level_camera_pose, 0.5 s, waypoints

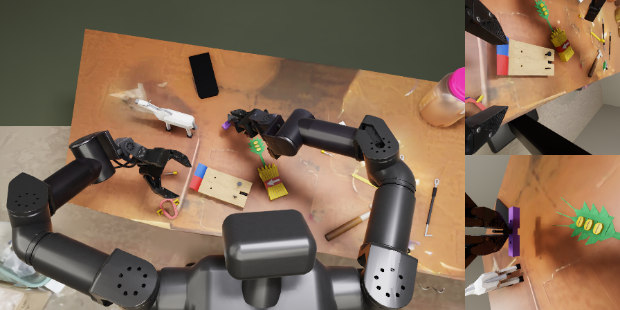R 12 1222 562, -50 70 51, -72 0 -70, 9. L -140 1206 317, 66 71 -23, -34 0 -94, 99. Camera 1315, 1 95 32, 100 -1 0
R503806391450570551428500430009 L465801329566571477466500406099

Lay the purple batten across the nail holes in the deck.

R489807346435570530458501409000 L465801329566571477466500406100
